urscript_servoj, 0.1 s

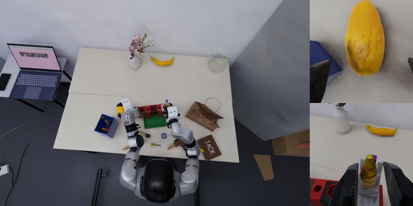R joints -56 -21 11 -19 72 66 -52, 397 -28 232, 92 29 -28, 30 -95 1, 26. L joints -72 6 41 28 -18 88 66, 384 236 88, 29 45 -84, 52 -81 -26, 82. Camera 66 27 1124, 35 2 -93, 8 -100 1
servoj([-0.9822, -0.3673, 0.1928, -0.3341, 1.2548, 1.1451, -0.9010]) # right
rq_move(178) # right
servoj([-1.2543, 0.1023, 0.7163, 0.4953, -0.3093, 1.5357, 1.1453]) # left
rq_move(11) # left

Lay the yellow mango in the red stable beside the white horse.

servoj([-0.9761, -0.3662, 0.1862, -0.3482, 1.2703, 1.1551, -0.9157]) # right
rq_move(177) # right
servoj([-1.2319, 0.1007, 0.6994, 0.4812, -0.3116, 1.5174, 1.1314]) # left
rq_move(7) # left
